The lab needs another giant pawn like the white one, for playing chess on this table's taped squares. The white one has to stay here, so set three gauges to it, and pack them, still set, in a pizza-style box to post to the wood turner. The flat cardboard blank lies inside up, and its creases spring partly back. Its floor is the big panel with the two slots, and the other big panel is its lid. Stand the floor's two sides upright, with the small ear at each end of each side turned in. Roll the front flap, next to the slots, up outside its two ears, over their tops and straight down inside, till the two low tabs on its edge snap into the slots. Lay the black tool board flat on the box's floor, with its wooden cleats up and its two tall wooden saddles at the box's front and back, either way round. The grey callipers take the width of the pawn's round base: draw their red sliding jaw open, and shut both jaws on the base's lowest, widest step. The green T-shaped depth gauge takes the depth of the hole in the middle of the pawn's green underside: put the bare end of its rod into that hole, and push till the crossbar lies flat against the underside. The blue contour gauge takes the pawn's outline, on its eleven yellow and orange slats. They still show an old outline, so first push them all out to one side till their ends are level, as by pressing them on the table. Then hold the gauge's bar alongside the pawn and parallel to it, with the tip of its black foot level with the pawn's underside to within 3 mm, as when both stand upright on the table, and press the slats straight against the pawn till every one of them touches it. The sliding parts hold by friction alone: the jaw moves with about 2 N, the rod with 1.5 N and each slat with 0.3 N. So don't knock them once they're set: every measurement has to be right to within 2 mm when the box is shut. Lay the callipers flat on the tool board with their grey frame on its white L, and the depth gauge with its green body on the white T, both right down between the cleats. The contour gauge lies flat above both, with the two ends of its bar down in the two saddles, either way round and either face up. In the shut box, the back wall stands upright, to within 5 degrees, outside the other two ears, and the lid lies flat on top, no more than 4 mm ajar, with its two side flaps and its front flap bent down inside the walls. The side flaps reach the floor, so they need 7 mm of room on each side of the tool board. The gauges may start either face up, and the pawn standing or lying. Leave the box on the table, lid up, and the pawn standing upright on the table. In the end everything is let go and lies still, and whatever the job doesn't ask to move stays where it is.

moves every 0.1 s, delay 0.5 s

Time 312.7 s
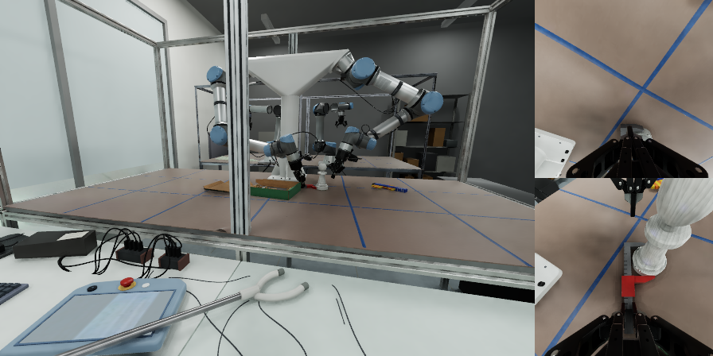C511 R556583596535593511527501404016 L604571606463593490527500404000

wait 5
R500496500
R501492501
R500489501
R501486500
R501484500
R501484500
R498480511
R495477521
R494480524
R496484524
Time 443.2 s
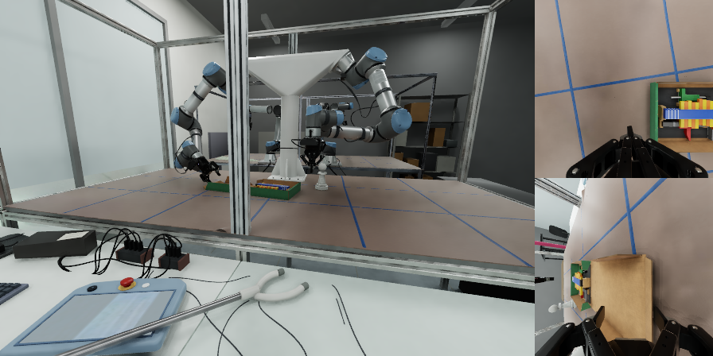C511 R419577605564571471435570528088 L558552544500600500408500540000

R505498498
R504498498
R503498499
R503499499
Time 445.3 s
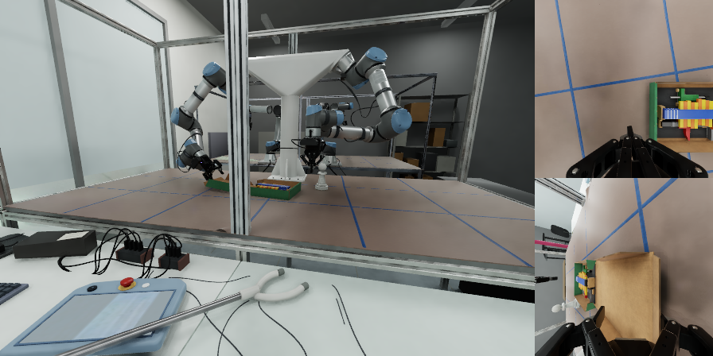C511 R425574603565570471435571528088 L558552544500600500408500540000

R522446489
R528440486
R532437484
R537437483
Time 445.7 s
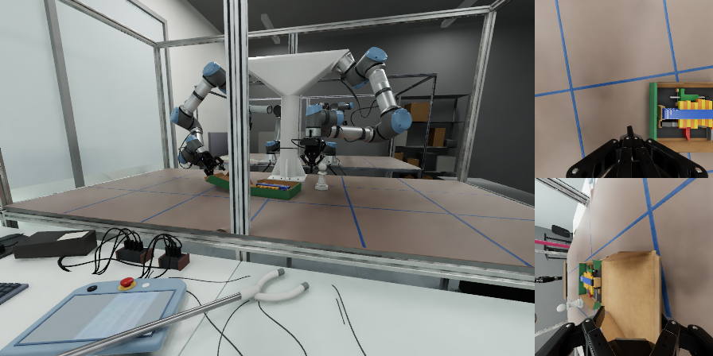C511 R428567602565570471435571528088 L558552544500600500408500540000

R540439481
R546443479
R551446477
R544458479
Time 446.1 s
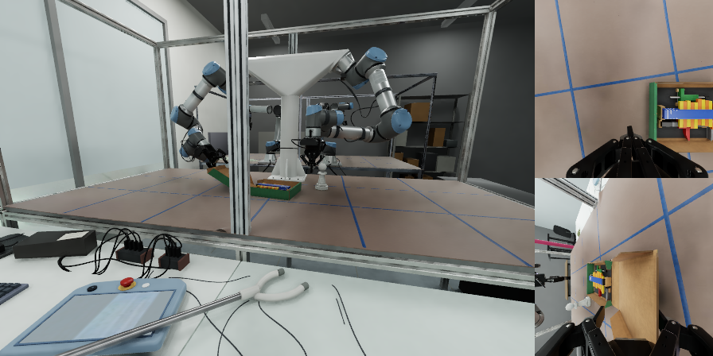C511 R434555599565570471435571528088 L558552544500600500408500540000

R537468483
R529477486
R523483488
R521486490
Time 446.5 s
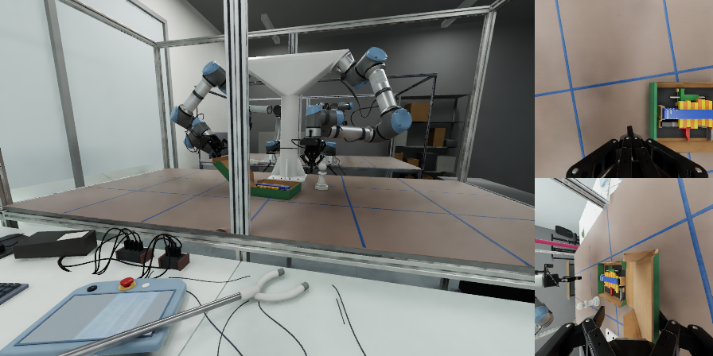C511 R444540595565571471435571528088 L558552544500600500408500540000

R519487490
R516490492
R516491492
R517491492
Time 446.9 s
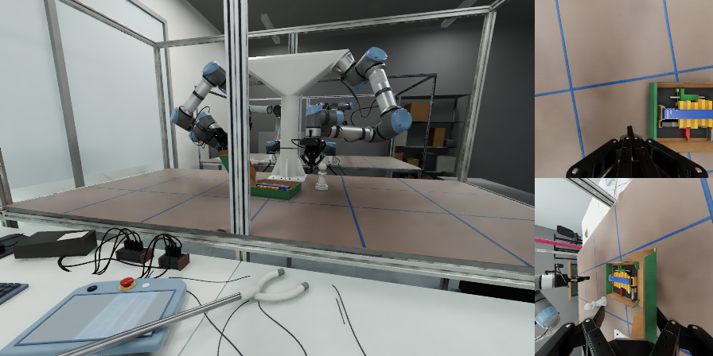C511 R454531591565571471435571528088 L558552544500600500408500540000

R518492492
R519491491
R520491491
R520491491
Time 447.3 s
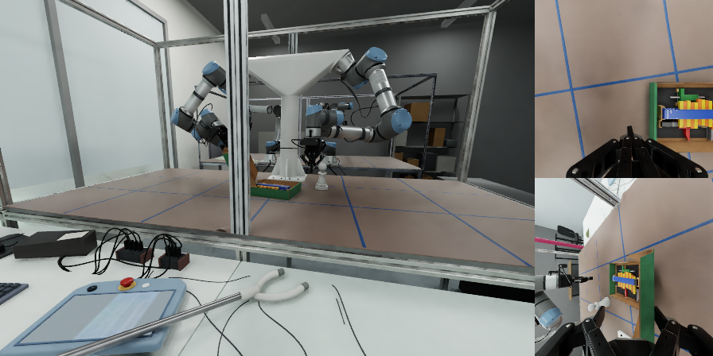C511 R458528588565571471435571528088 L558552544500600500408500540000

R518493492
R518494492
R518495491
R520496491
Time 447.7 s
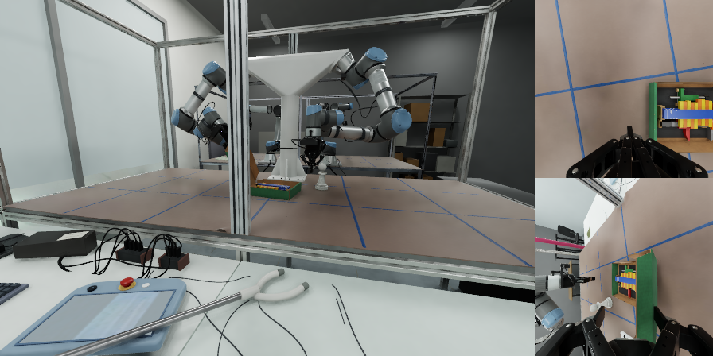C511 R463526587565571471435571528088 L558552544500600500408500540000

R521496490
R521496490
R521497490
R518498491
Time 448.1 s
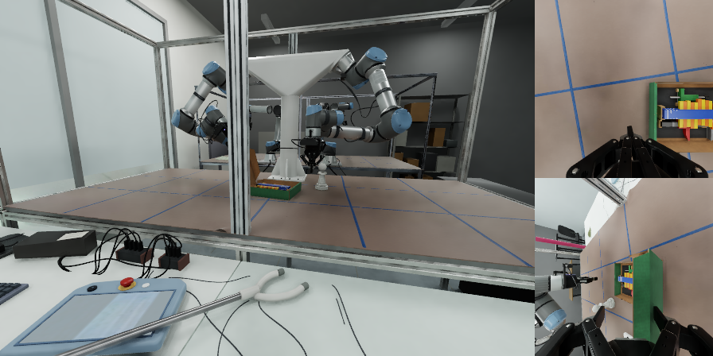C511 R468524585565571471435571528088 L558552544500600500408500540000

R518499491
R518500491
R519501490
R520501490
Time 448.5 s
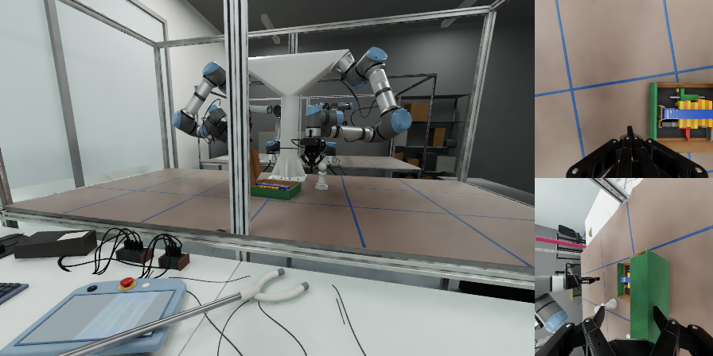C511 R473523582565571471435571528088 L558552544500600500408500540000

R521501490
R521502489
R518502491
R518503491
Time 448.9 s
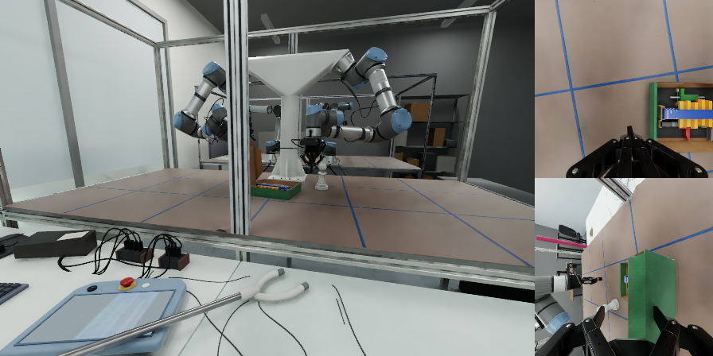C511 R477522580565570471435571528088 L558552544500600500408500540000

R518504491
R519504490
R520505490
R521505489
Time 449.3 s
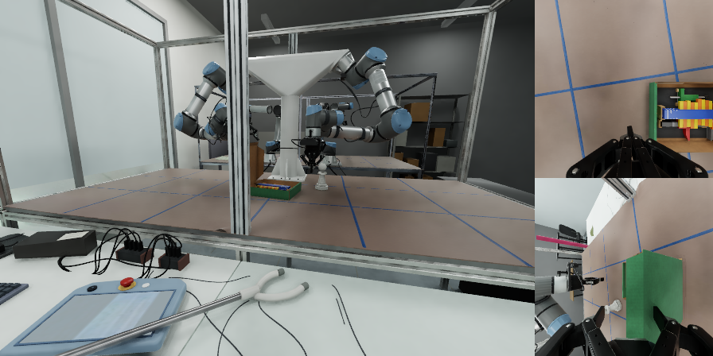C511 R483521578565570471435571528088 L558552544500600500408500540000

R521505489
R518505491
R518506491
R518507491
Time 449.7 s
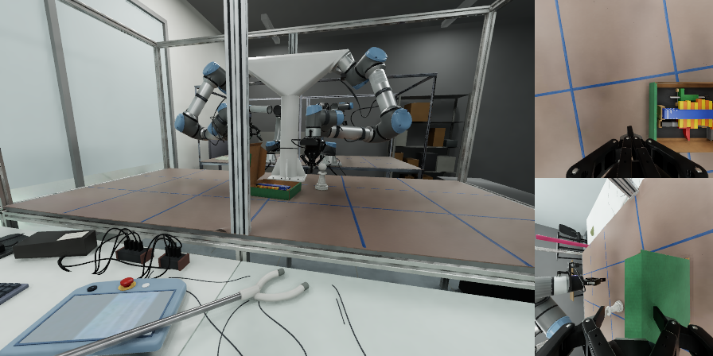C511 R487521576565570471435571528088 L558552544500600500408500540000

R519509491
R520510490
R520510490
R520510490
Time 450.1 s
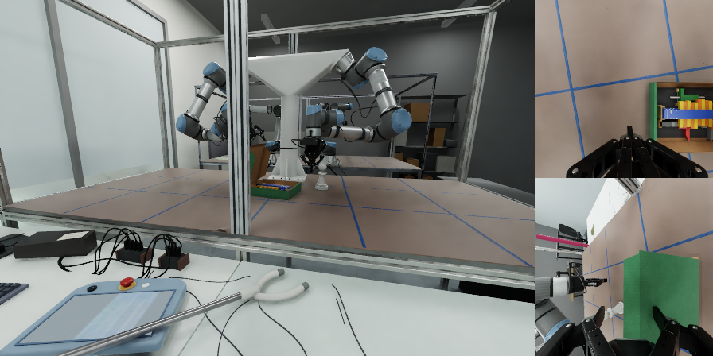C511 R493522574565570471435571528088 L558552544500600500408500540000

R517509491
R517510491
R517512491
R517513491
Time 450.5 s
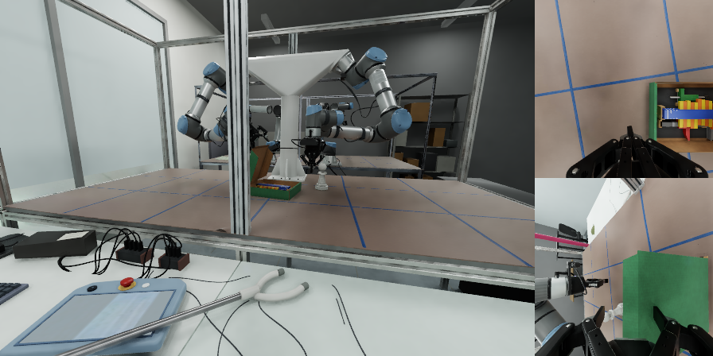C511 R497523572565570471435571528088 L558552544500600500408500540000

R518514491
R518514491
R519514491
R516512492
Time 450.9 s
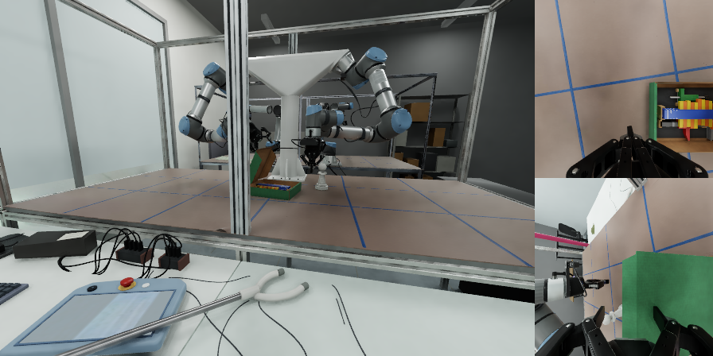C511 R502525570565570471435571528088 L558552544500600500408500540000

R516513492
R515514492
R516515492
R516516492
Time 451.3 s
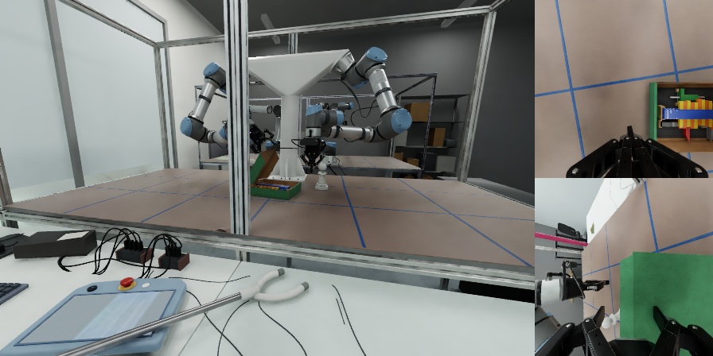C511 R506528568565571471435571528088 L558552544500600500408500540000

R517517492
R517518492
R516519492
R515519493
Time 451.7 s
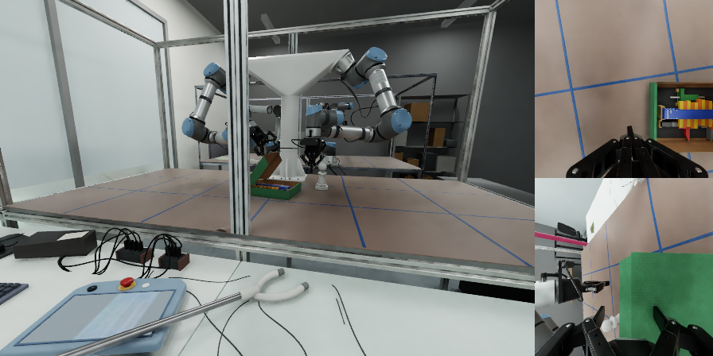C511 R511531566565571471435571528088 L558552544500600500408500540000

R515519493
R514520493
R514520493
R513521493
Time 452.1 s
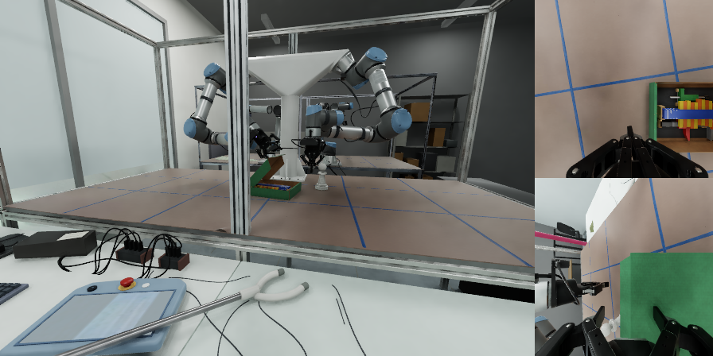C511 R515534564565571471435571528088 L558552544500600500408500540000

R513520494
R509516495
R509516496
R508515496
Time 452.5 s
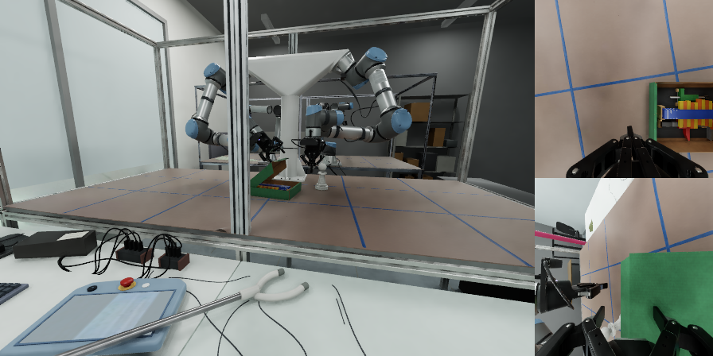C511 R518538562565571471435571528088 L558552544500600500408500540000

R507514496
R507514496
R506514497
R506513497
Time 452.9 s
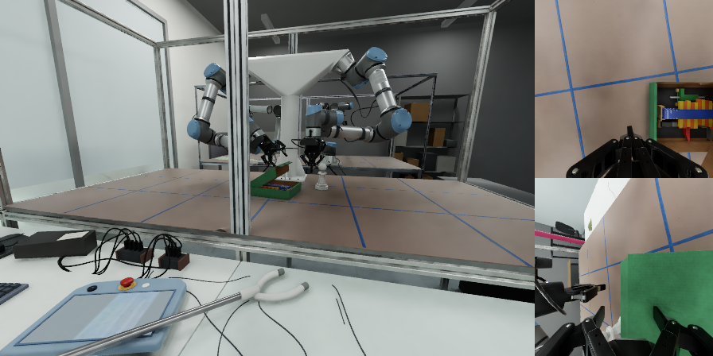C511 R522543561565571471435571528088 L558552544500600500408500540000

R505512497
R504511498
R504511498
R503510498
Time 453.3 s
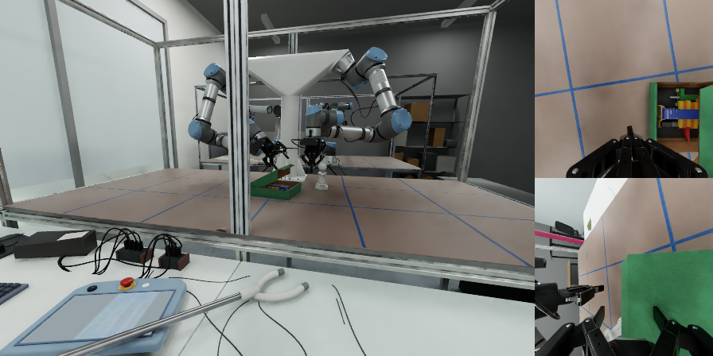C511 R523546560565571471435571528088 L558552544500600500408500540000

R503510498
R503509498
R502508498
R502507499
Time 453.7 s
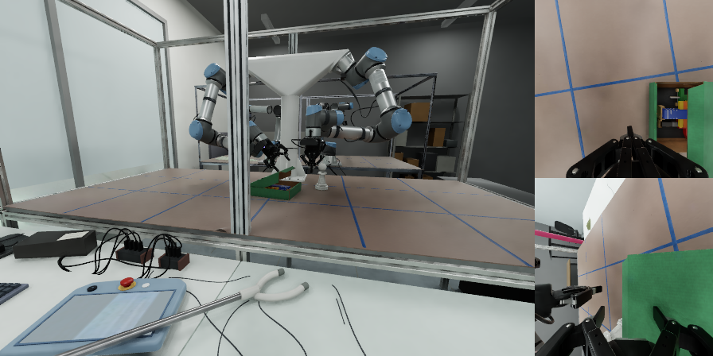C511 R525548560565571471435571528088 L558552544500600500408500540000

R502507499
R501506499
R501506499
R501506499
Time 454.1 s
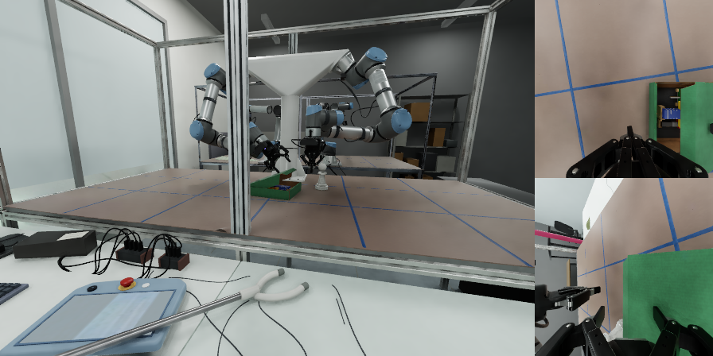C511 R526550559565571471435571528088 L558552544500600500408500540000

R501506499
R501506499
R501506499
R501506499
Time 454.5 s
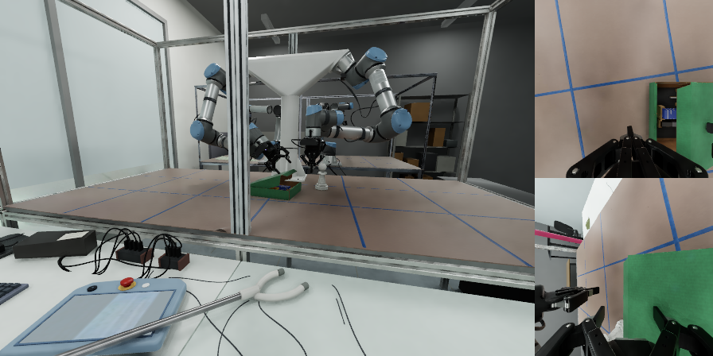C511 R526551559565571471435571528088 L558552544500600500408500540000

R501506499
R501505499
R501505499
R501505500
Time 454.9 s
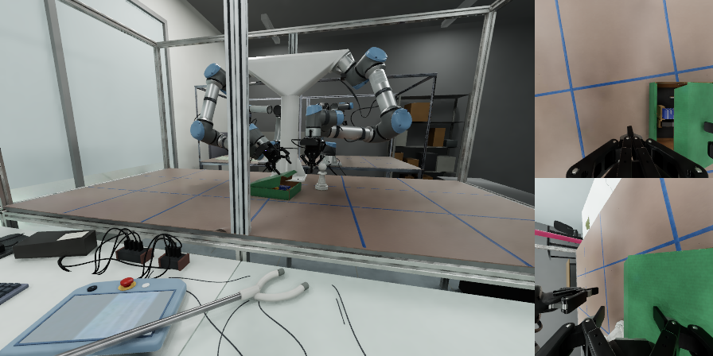C511 R527552559565571471435571528088 L558552544500600500408500540000

R501504500
R500503500
R500503500
R500502500
